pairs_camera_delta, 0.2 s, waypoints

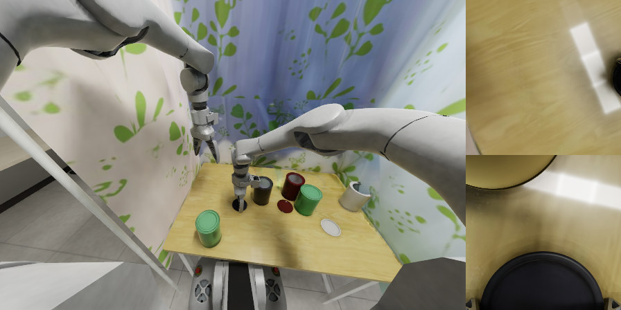R 39 281 775, 0 81 58, 10 58 -81, 84. L -127 11 659, 0 81 58, 87 29 -40, 119. Base. Camera 696, 0 -81 -58

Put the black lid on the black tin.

R: position x=+0 y=+0 z=+0 rotation rx=+0.2 ry=+0.1 rz=-0.2 grip=-24 | L: position x=+0 y=+0 z=+0 | base forward=+0 left=+0 turn_left=+0.0
